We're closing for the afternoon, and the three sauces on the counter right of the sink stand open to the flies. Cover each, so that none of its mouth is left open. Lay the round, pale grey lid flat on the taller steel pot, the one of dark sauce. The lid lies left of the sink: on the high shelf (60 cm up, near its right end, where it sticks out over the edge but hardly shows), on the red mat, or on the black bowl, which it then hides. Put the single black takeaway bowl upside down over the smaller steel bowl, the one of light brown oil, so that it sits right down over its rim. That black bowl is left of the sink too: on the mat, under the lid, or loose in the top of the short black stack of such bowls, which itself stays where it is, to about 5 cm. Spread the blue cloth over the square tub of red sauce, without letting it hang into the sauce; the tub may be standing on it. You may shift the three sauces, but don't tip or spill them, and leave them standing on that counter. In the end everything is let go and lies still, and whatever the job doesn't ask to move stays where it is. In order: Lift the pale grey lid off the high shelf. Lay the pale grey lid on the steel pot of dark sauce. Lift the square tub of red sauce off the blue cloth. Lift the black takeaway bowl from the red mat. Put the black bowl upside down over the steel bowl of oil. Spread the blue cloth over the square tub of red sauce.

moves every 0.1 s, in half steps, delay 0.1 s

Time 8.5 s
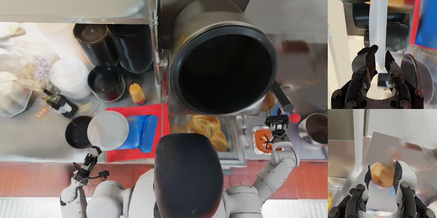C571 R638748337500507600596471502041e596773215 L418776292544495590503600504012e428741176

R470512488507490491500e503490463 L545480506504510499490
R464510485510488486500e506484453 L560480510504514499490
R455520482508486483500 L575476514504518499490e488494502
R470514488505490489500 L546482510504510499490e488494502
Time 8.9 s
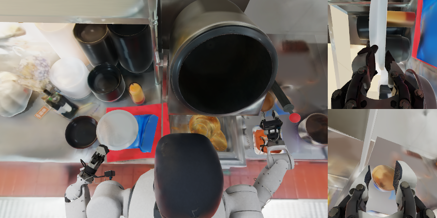C571 R631749335493500600592462507041e595772208 L429773293552493585505600505012e428741176

R470512488505490489500 L546486510504512499490
R462510485508488485500e513480460 L559490516502514500490
R455516480508486485500e516474453 L574484522502518500490
R468516486503490490500 L549486515504512499490
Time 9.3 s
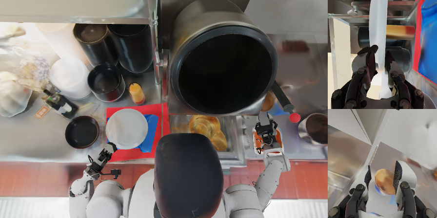C571 R624751332485495599587453511041e595770202 L440772295559493580505600505012e426741177

R470514488505490489500 L547486516504512499490
R462508485510488484500 L559490518502514500490
R457516482510486482500 L574484522504518499490
R472512488505490489500e512486482 L547486516504512497490e480510519
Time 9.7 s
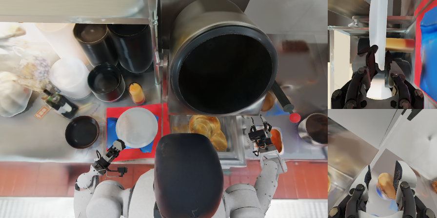C571 R617752329476492597581443515041e596767197 L451771298567493574505600505012e424744181

R472512488505490491500 L547486516504512497490e479510521
R462510485510488484500 L561490518502516500490
R455516482510486482500 L574486522502520500490
R472512488505490489500 L547486516504512499490
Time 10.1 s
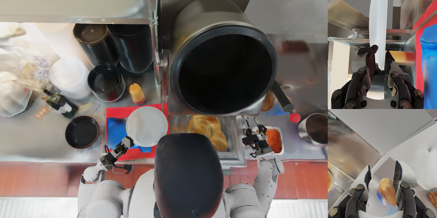C571 R610754326468488594574434517041e597764194 L463770302574493567506600504012e421747185

R472512488505490489500 L547486516504512499490
R462510485508488485500 L561488518502514500490
R455514482510486484500 L572484522504518497490
R472510488507490491500 L546484514504512497490
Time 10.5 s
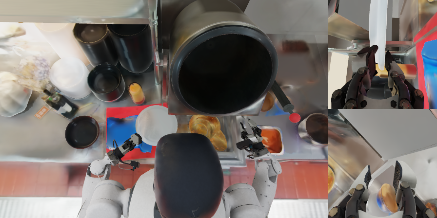C571 R603756323459486590565426518041e599763192 L474770305580493559507600503012e419751192

R472512488505490489500 L544488514502512500490e485516536
R462510485508488485500 L561492518502516500490
R455512482510484482500 L574488522504518499490
R470510488507490489500 L545488516502512500490
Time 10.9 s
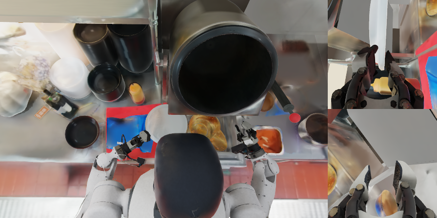C571 R596757320451485586556419519041e600761191 L485769308586493551507600503012e417756200

R470512488507490489500 L544486514502512498490
R457512482510486482500e520486495 L559490518502514498490
R455512480510484482500e522484495 L565488517504516497490
R444516478511482480500 L551488515504514497490e495516553
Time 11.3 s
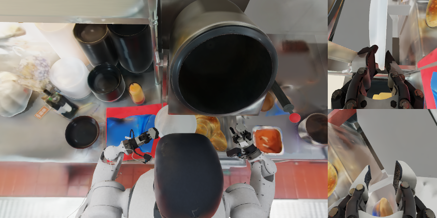C571 R588759317442485580546413517041e603759190 L496768311590492542507600502012e418761209

R436516475515478476500 L540490515502510500490e490510546
R459510482508486485500 L521492509
R459510482510486484500 L506492503
R442514476515480476500 L498494502
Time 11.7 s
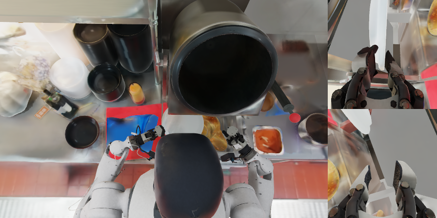C571 R579762313431488572531406514041e605758190 L503767313593492537507600502012e418763216

R457510482508486485500 L498494502
R461506483508488487500 L498494502
R453512480512484482500 L498494502
R455510482510484484500e521490505 L500496500
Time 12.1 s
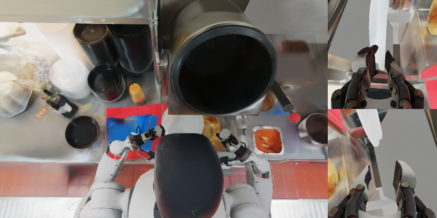C571 R569764309423492563517402509041e607757191 L503767313593492537507600502012e417763216

R466506485508488487500e519490505
R468508486508490487500 Le489494506
R472506488507490491500 Le489494506
R479504491505492493500
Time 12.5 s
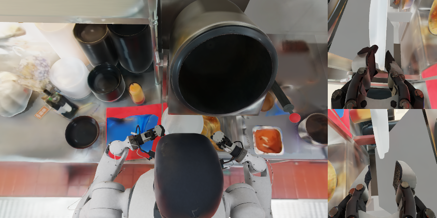C571 R562766306417496556507400504041e610756192 L503767313592492537508600503012e417763216

R483502492505494493500
R485500494503496495500
R487500496503496495500
R487502496503496495500
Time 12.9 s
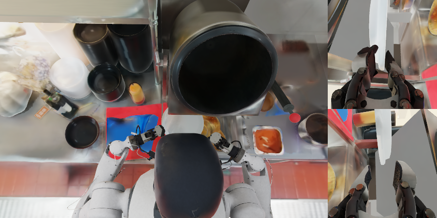C571 R559767305415498553503400501041e611756192 L503767313593492537508600503012e416763216

R487502494503496495500
R487502494503496495500
R492500497
hold
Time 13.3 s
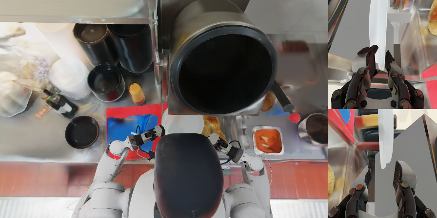C571 R557767304414499551500400499041e611755192 L503767313593492537508600503012e416763216

hold
hold
R483500510
R471500520502498498500
R467498521
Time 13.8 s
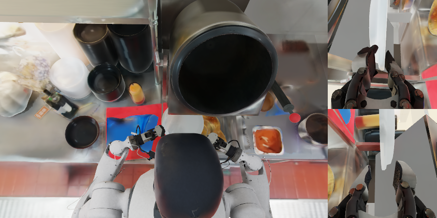C571 R555768305414500551499400499041e611756194 L503767313593492537508600503012e416762217

R474498518
R480498513
R483498510
R485498508
